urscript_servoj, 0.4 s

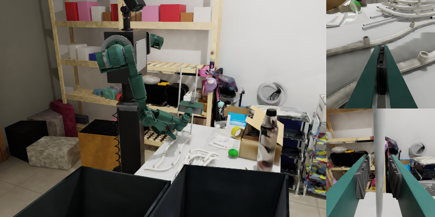R joints -78 107 82 -50 98 56 -120, 384 162 270, 11 99 5, 99 -11 -6, 24. L joints 101 115 -76 -48 8 -23 22, 264 52 35, 72 -60 -35, -64 -77 0, 0. Torso joints 13. Base. Head -15 58. Camera 438 -1515 821, -15 93 -34, 99 16 0
servoj([-1.3699, 1.8633, 1.4263, -0.8653, 1.7077, 0.9745, -2.1019]) # right
rq_move(178) # right
servoj([1.7663, 2.0043, -1.3199, -0.8432, 0.1400, -0.4012, 0.3806]) # left
rq_move(255) # left
set_torso([0.013])
set_base([0.000, 0.000, 0.0000])
set_head([-0.2611, 1.0119])

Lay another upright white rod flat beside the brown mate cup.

servoj([-1.3640, 1.8483, 1.3937, -0.8650, 1.7427, 0.9558, -2.1020]) # right
rq_move(255) # right
servoj([1.7784, 2.0129, -1.3286, -0.8797, 0.1445, -0.3343, 0.3808]) # left
set_base([0.000, 0.000, -0.0005])
set_head([-0.2588, 1.0107])
